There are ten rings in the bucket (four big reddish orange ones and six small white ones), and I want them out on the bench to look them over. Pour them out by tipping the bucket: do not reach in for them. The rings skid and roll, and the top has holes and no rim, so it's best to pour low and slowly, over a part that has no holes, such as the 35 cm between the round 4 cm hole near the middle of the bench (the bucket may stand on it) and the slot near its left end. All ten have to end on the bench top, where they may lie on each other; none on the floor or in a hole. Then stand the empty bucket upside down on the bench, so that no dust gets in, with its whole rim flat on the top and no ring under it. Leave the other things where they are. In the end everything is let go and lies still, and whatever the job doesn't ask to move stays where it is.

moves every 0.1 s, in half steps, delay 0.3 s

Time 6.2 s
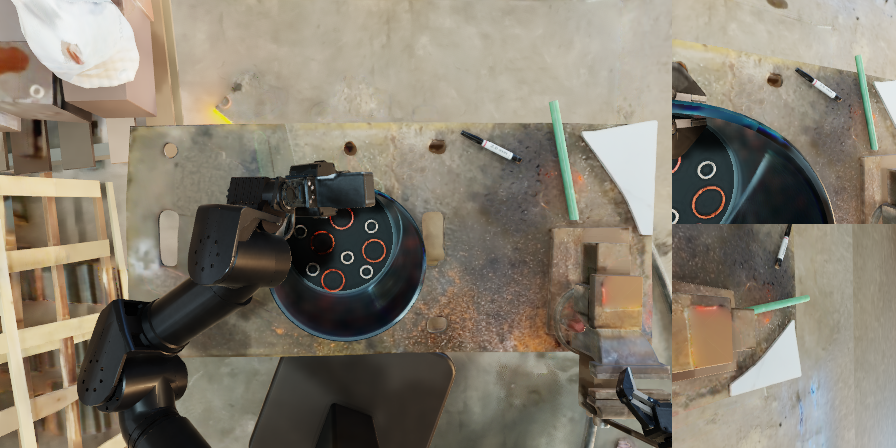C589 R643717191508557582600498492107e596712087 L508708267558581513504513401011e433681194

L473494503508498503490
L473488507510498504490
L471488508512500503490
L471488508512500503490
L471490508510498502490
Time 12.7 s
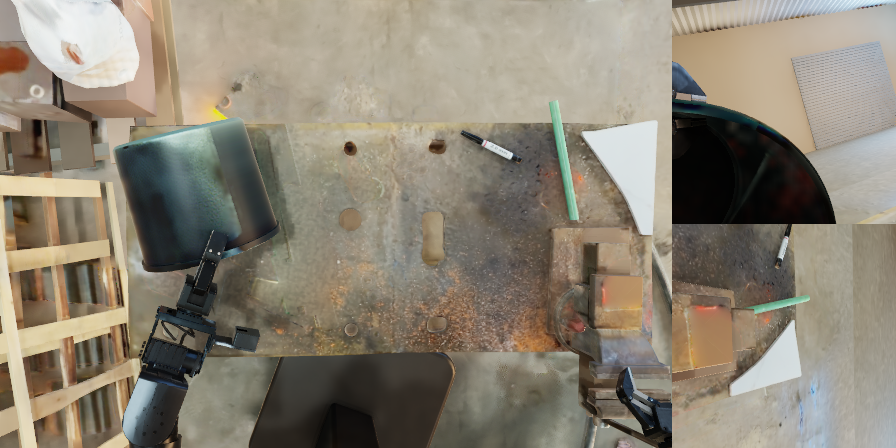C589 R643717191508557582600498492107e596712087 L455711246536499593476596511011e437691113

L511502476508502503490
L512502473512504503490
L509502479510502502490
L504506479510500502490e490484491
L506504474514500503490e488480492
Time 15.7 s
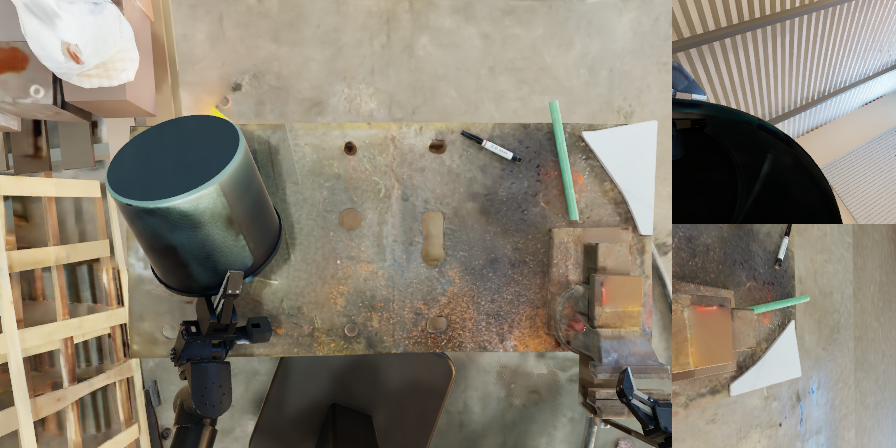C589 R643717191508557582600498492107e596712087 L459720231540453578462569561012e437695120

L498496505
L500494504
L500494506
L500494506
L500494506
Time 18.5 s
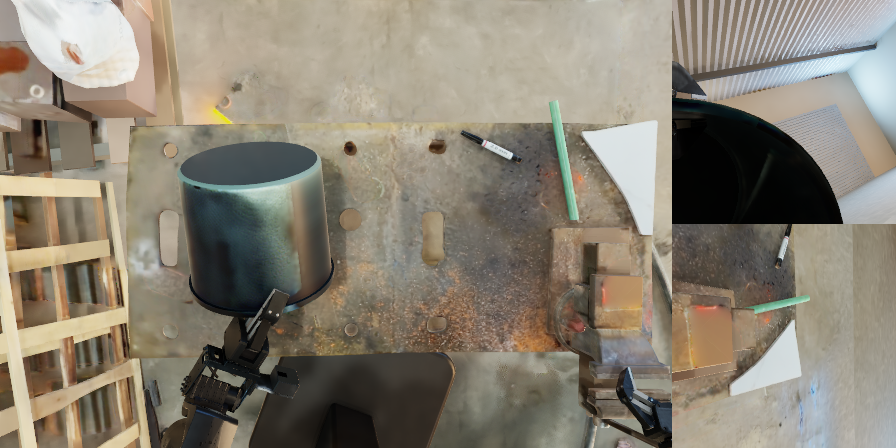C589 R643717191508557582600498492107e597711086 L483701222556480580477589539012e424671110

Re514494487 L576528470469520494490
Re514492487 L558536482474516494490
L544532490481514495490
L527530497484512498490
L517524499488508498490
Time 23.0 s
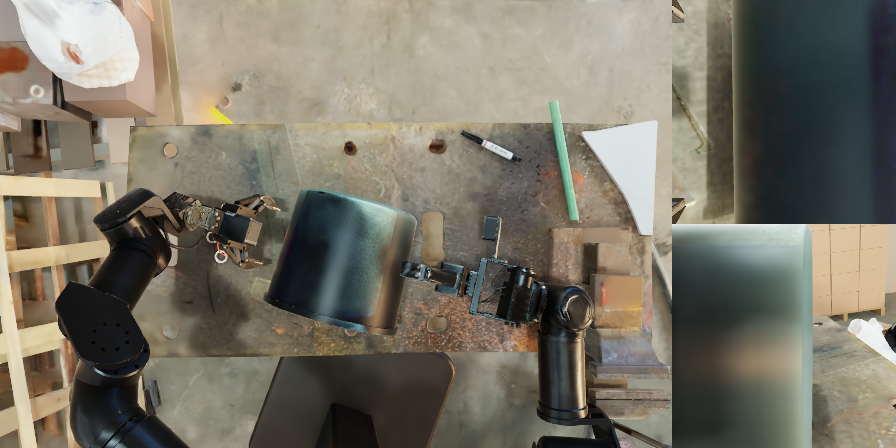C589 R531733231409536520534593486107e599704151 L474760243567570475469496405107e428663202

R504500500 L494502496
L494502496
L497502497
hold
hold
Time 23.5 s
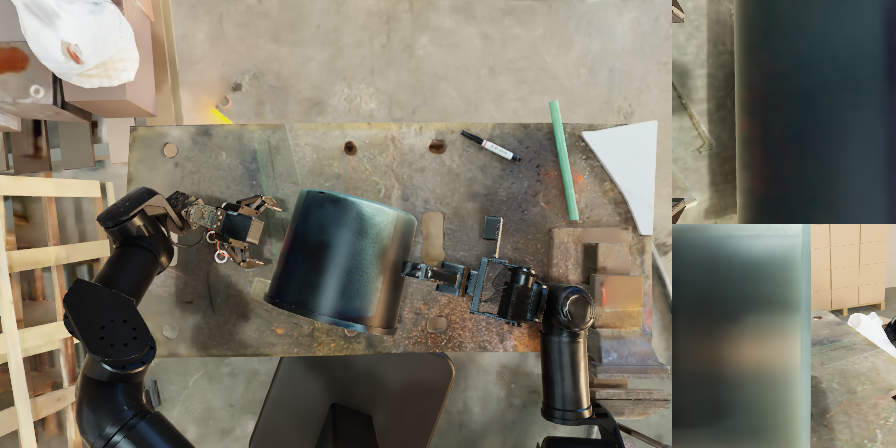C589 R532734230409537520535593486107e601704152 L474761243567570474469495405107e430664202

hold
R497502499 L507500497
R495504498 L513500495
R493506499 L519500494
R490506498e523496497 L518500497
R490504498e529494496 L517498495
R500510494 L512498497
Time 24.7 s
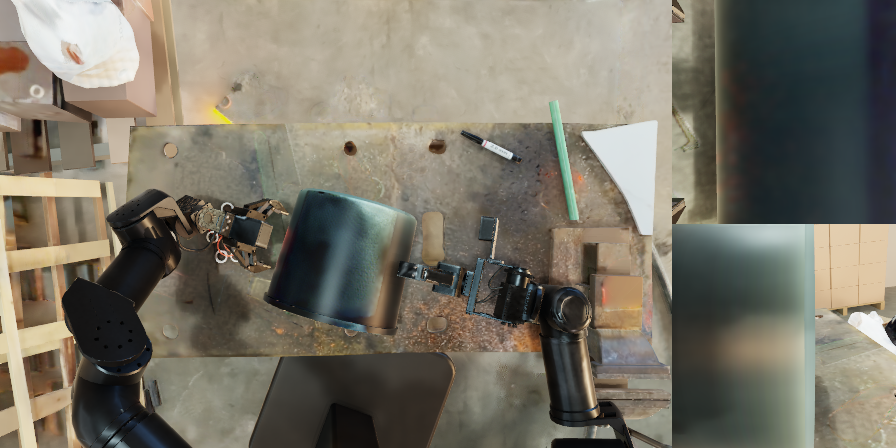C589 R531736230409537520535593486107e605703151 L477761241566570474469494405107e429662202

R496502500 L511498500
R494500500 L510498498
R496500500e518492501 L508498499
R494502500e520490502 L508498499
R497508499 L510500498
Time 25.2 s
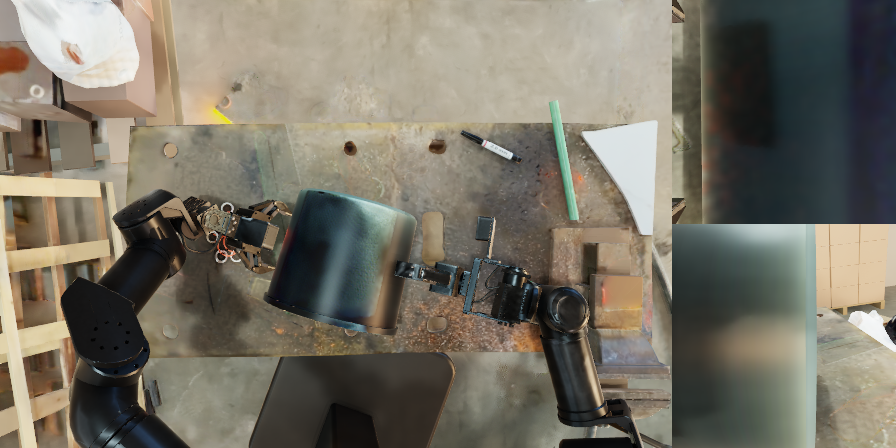C589 R529736230409537520535593486107e608702152 L480761241566571474469494405107e428662202

R494502500 L510500498
R494504500 L511500500
R494506500 L511498500
R494506500e512492503 L512498497
R491506499e515490505 L514498498
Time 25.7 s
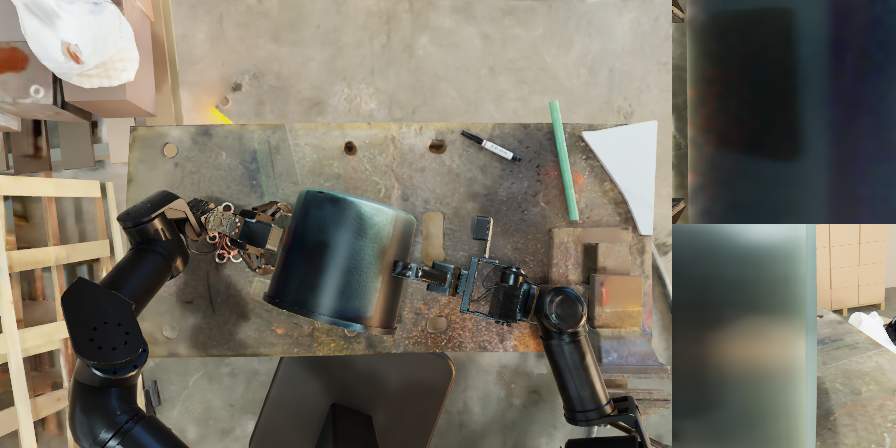C589 R528737231409537520535593486107e610700153 L481761240566571474469494405107e428661202

R496510495 L515496500
R498510494 L515494500
R498510494 L515494500
R498510494 L513494501
R498510494 L513494501
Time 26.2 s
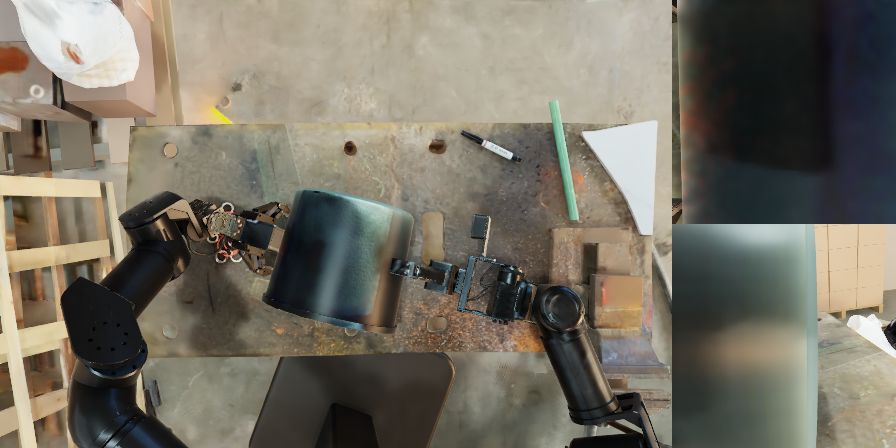C589 R527736231409536521534593486107e611699154 L481762240565572474469494405107e428661202

R498510494 L515494500
R498510494 L515494500
R498510494 L513494501
R498510494 L513494501
R494510496 L517492499
R491500495 L520480500
R490490496 L522466500
R487474495506500498500 L528448504508504492500
R487462495514500496500 L533438510515504489500
R487456490522500495500 L537432517524504485500
R486454488529500492500e529502477 L541426520532504484500
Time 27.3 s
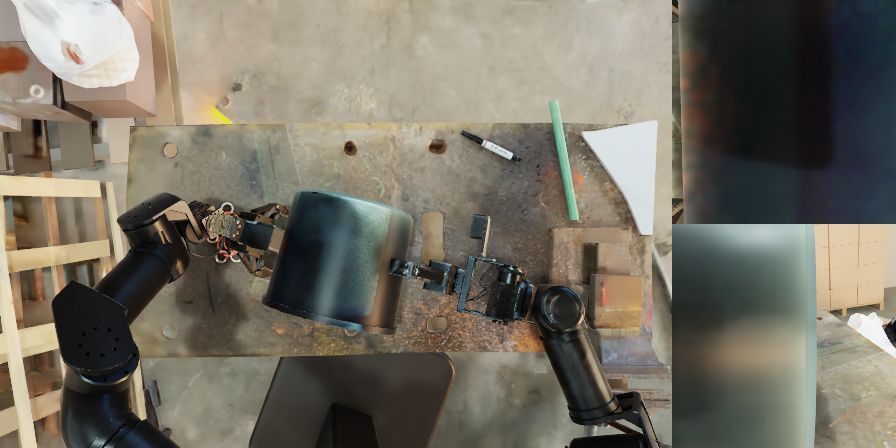C589 R526734231410537521535593486107e612699153 L480760239564573475470493405107e426658200

R486462487534498492500e529502477 L543428521536504483500
R486470482537496491500 L546432517537506480500
R484476483536498492500 L546436515539506479500
R484480483536498492500 L547436515539506479500
R487486484535498490500 L550438511536508478500
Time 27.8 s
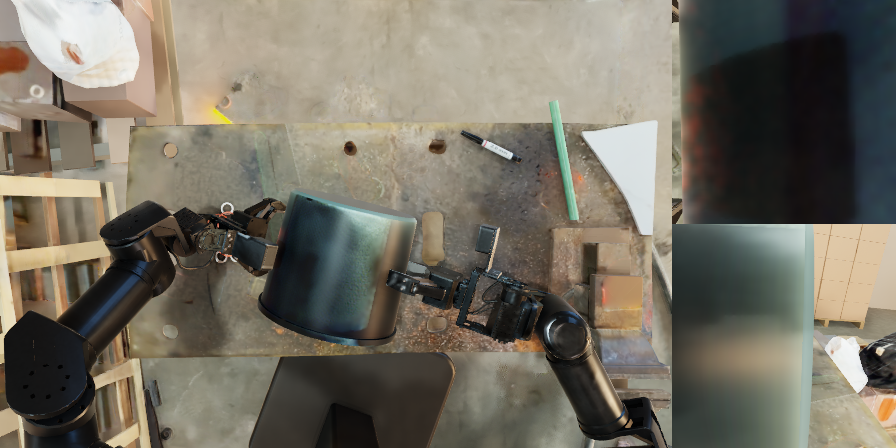C589 R525723231412537531541591509107e617700148 L480749244566575493471518406107e418652192

R486492482535498490500 L551442509536510478500
R487502486519498494500 L549456499523510482500
R487506486519498494500 L550458494523508482500
R488504488531498491500 L550452501533508480500
R488508481535498490500 L550454496535510479500
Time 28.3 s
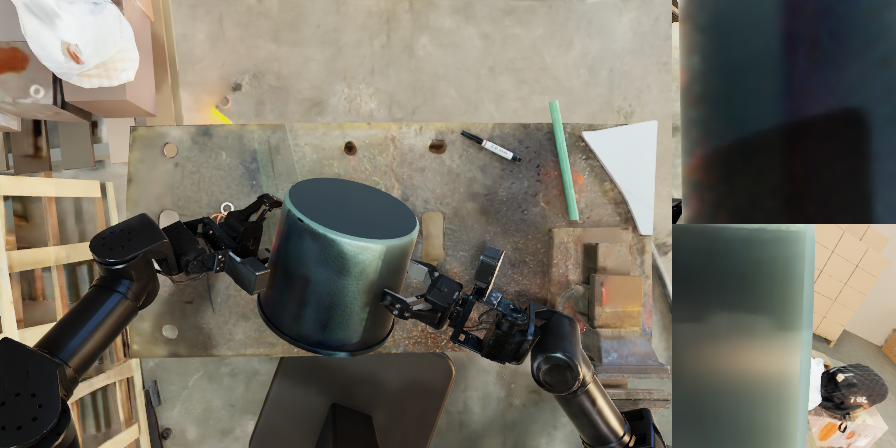C589 R524718229415532541548579537107e620702141 L480742250571568517473549417107e414650186

R488514481534498488500 L552460493535510479500
R489522483532498489500 L550466490535510479500
R489526485532498489500 L551470487535512479500
R489530485532498489500 L550478485533512480500
R491532489535498490500 L552484485531512480500
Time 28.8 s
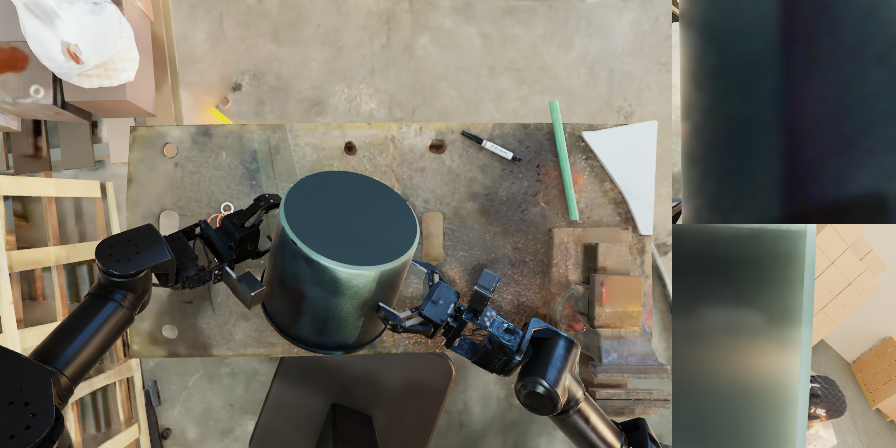C589 R523718227417526550554560559107e622704136 L481737255576554536478574437107e413649184

R491536489531500491500e485518469 L549490482527512482500
R491536489525500492500e482518473 L547494478523512484500
R490528491519500494500 L545496477518512486500
R488522497516498497500 L563490474533514480500e519518529
R489522505516500497500 L544510471517510489500
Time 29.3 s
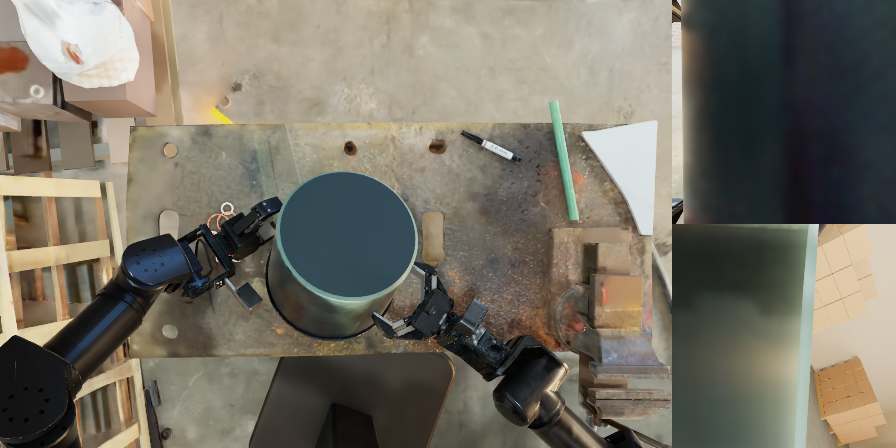C589 R522725225419517556558533574107e622706129 L482735258580535549483591462107e414651186

R484514504516500497500 L539510468510510492500
R487512501514500496500 L541508468508512492500
R489508500512500497500 L542508465505514491500
R489506500511500500500 L541508468505514491500
R489504500509500501500 L541508468503512492500
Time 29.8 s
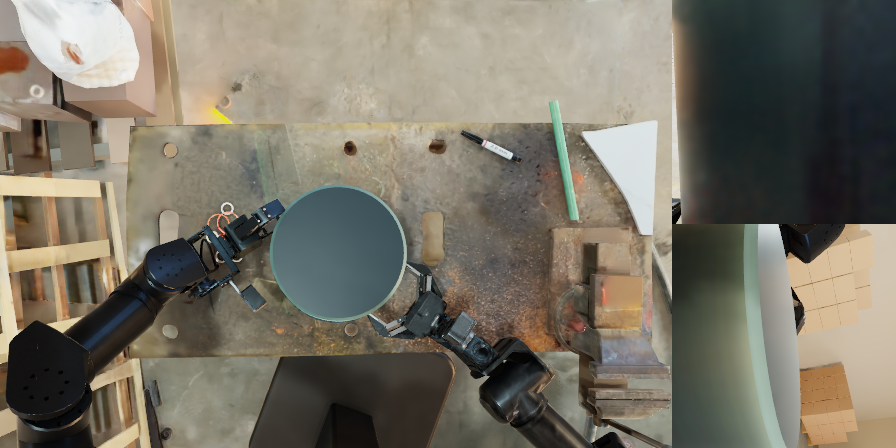C589 R521732224420512558559518578107e619708127 L483735260581519555489598483107e416653189

R489504500509500501500 L539508468501512493500
R487504501509500501500 L538508467501512493500
R487504501506498500500 L538508467501512493500
R487502501506498500500 L538510467500512494500
R487502501506500500500 L538510467500512494500
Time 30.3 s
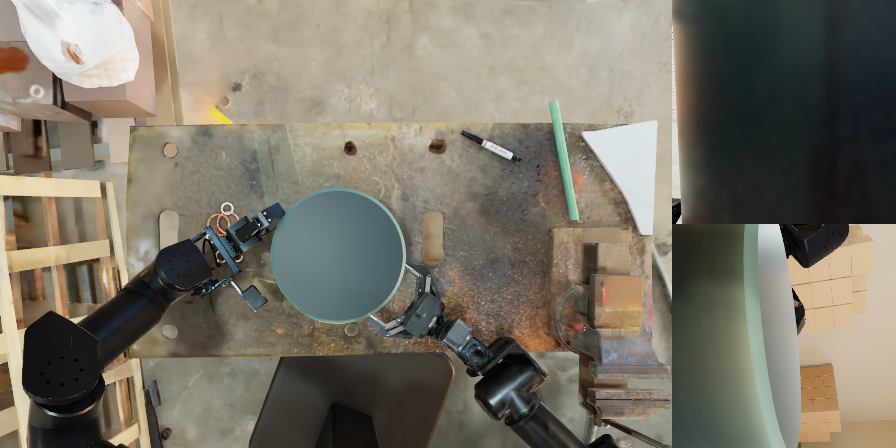C589 R521735224420509559560510579107e617709126 L484735260582512555491599491107e418655192

R487504499506500500500 L538510467500512494500
R486504497 L538512467498512494500
R486506497504498498500 L538512467498512494500
R486506497506498498500 L537512465498512494500
R486506497 L537512465498512494500
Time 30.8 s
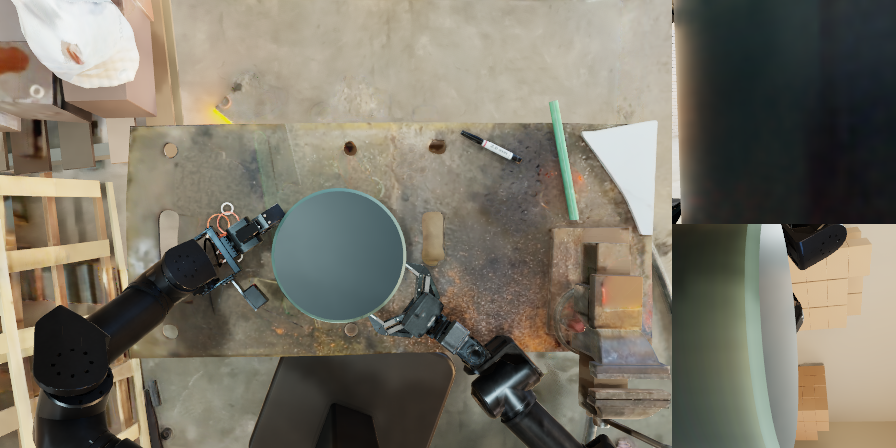C589 R522736225420506560560505579107e616710126 L484736261583508556492600498107e420657193

R486506497506498498500 L537512465498512494500
R485508495507498497500 L537510465500512494500
R476512499510498498500e472510505 L532510469500510494500
R467516505514498496500e463512511 L530510472500508496500
R462516507511498495500e459512515 L526508474498508496500
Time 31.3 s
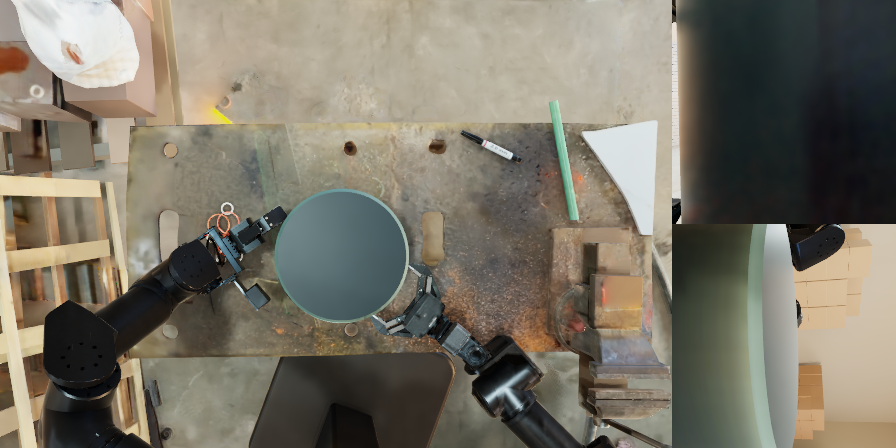C589 R523737224421505560561503579107e616710126 L485736260584504555494600502107e421658195

R459516506e462512514 L526506474497508497500
R466514506 L526504474497508497500
R469516504e476508510 L533506471496510495500
R465514504e474508511 L533506471497512497500
R458518509e469510513 L529506475497510497500
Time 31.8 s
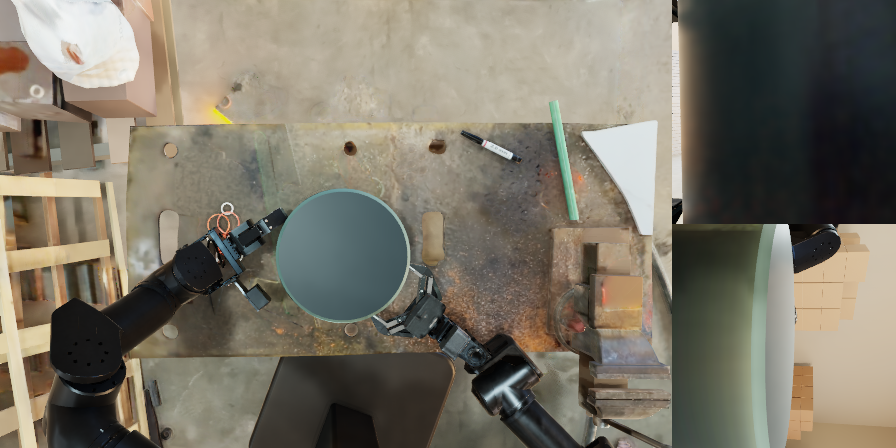C589 R523737224420502560560497580107e615710126 L485737260583502555495600505107e422659195

R500500500500500500500 L500500500500500500500
R500500500 L500500500
R491496504 L503490497
R498488501 L503490497
R501494502 L504492498e497496497
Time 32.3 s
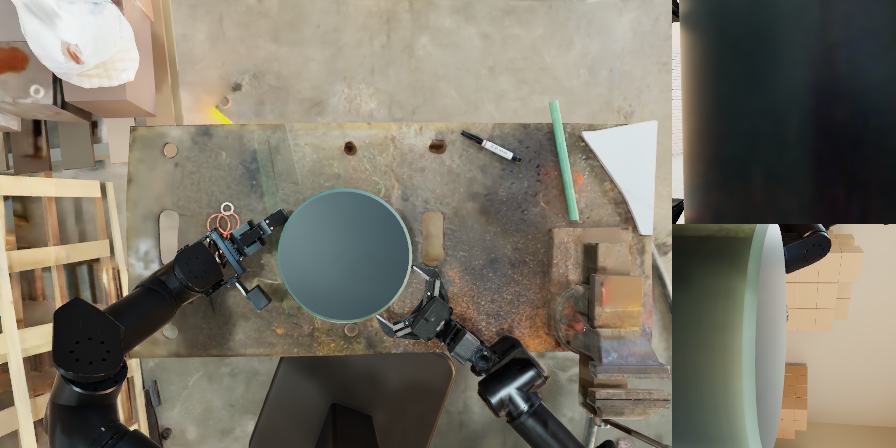C589 R525735223420500560560497580107e617709125 L485737259584502555495600504107e422659195

L504496500
L504496500
L504496500
R503500501 L503504501
R504500498 L501512502
R507500497 L499520503
R508500494 L496522502
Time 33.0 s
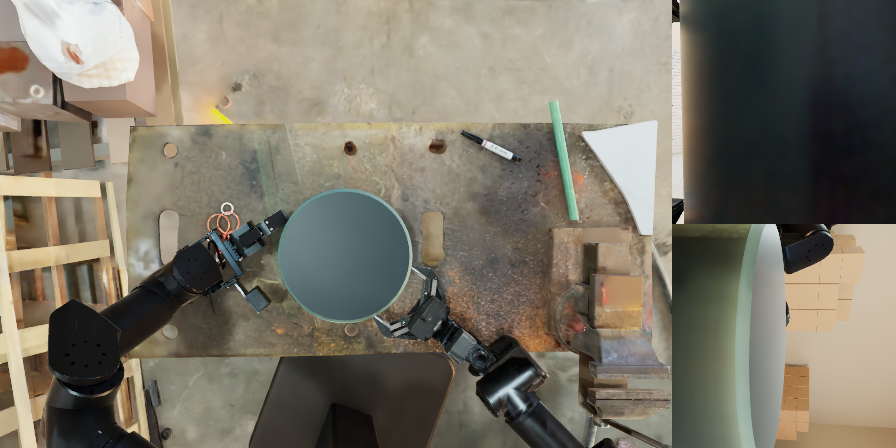C589 R524734223420501560560497580107e617709125 L485737259584502554495600504107e422659195

R511500491 L491520504
R513500490 L486516508
R515500489 L482508514
R516500487 L479502517
R512500488 L481498517
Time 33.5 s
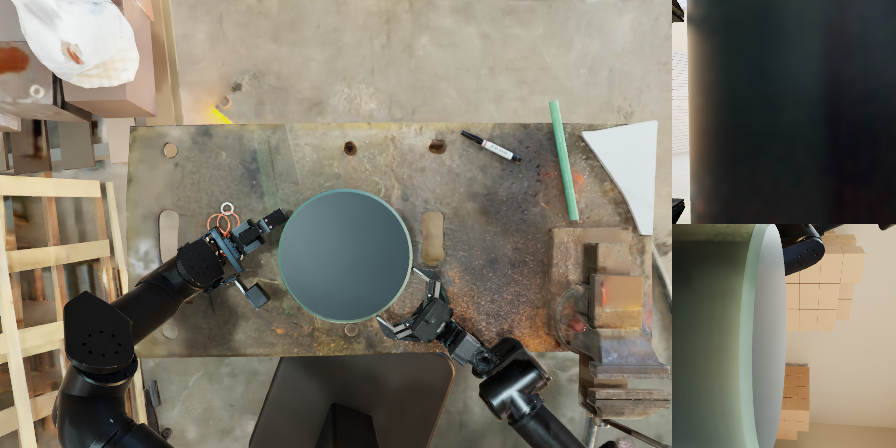C589 R526735222420501560560496580107e618709124 L484740260584501554496600504107e424662197

R510496492 L483494516
R508490492 L483488516
R508490492 L482484519
R508490494 L478484520
R507492495 L484488513
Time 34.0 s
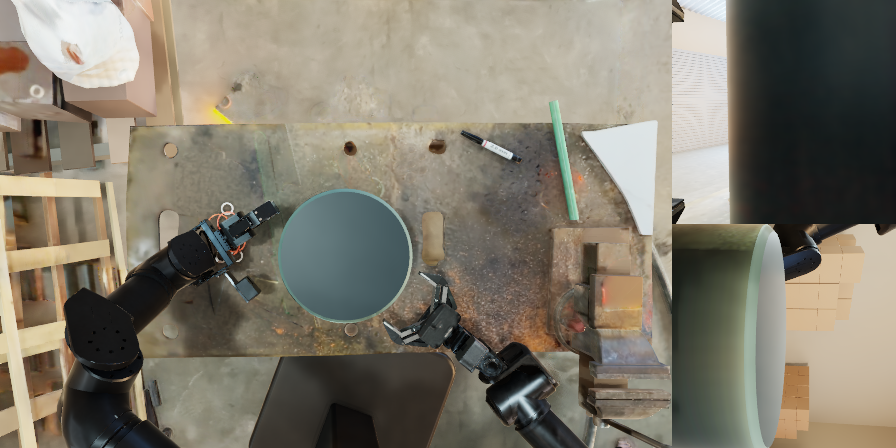C589 R529734220420501560560497580107e621708122 L480740263584502554495600504107e425662198

R507474495 L476468521
R507456495 L467446529
R507444497 L463426535
R506442498 L471420530
R502464499e505498491 L486446519
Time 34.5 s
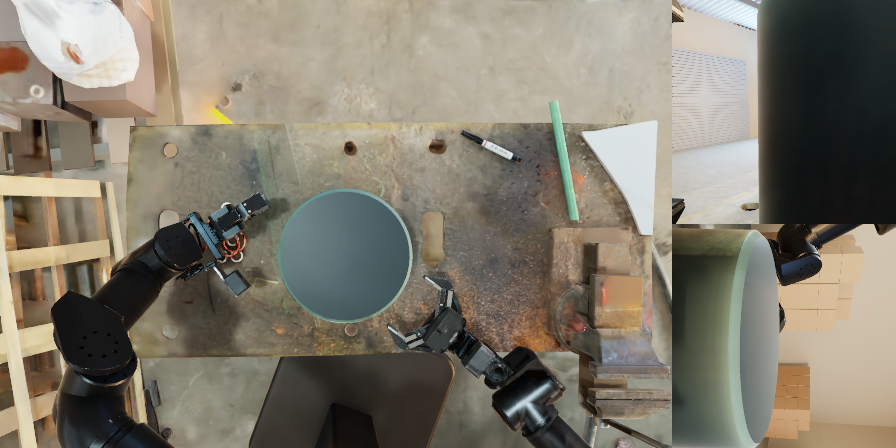C589 R531729219420501560560497580107e624706120 L475735267584502553496600503107e424660197

R502486499e497504493 L498478510
L504498498
hold
hold
hold
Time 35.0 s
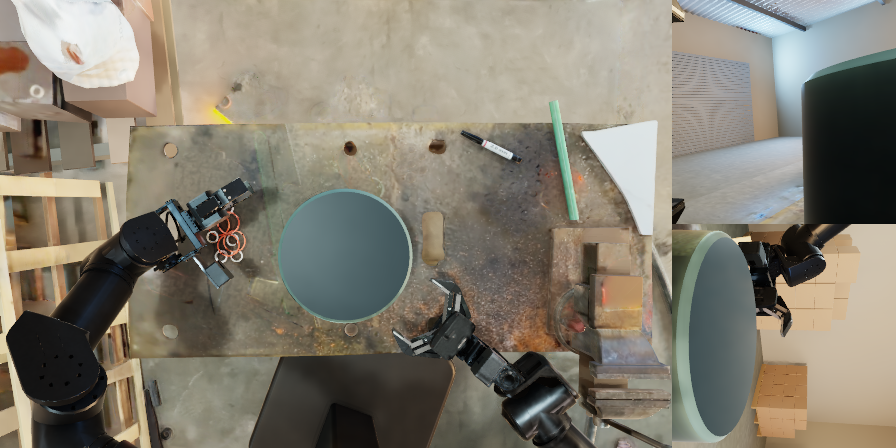C589 R532721218420501560560497580107e628705119 L470724272584502554495600504107e420655194

hold
hold
hold
hold
hold
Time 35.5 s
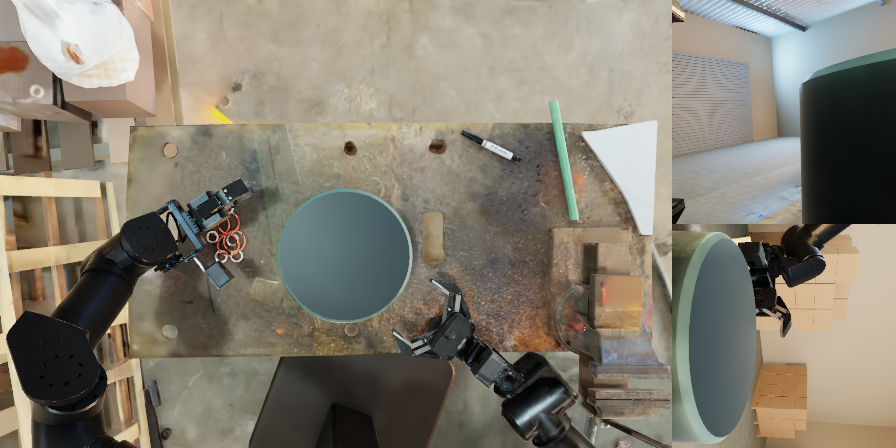C589 R532721218420501560560497580107e628705119 L470724272584502554495600504107e420655194

hold
hold
hold
hold
hold
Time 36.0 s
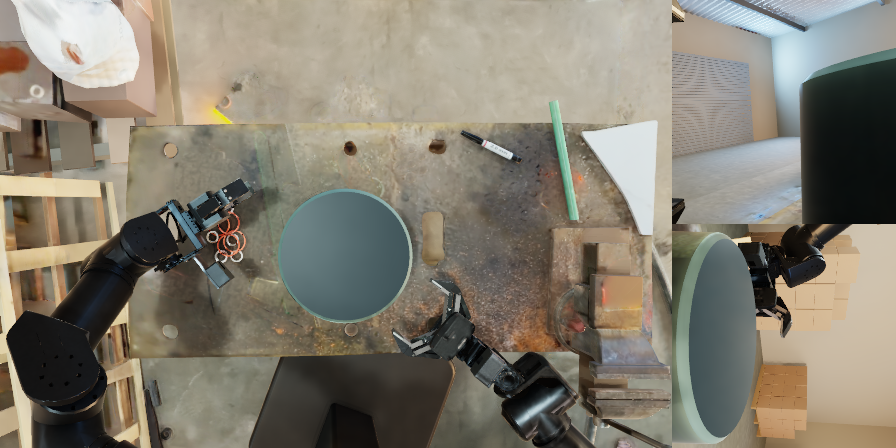C589 R532721218420501560560497580107e627705119 L470724272584502554495600504107e420655194

hold
hold
hold
hold
hold
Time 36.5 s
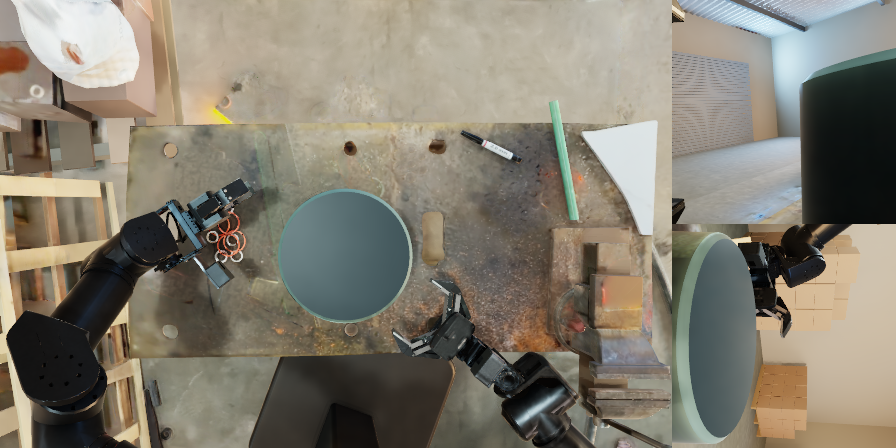C589 R532721218420501560560497580107e627705119 L470724272584502554495600504107e420655194

done
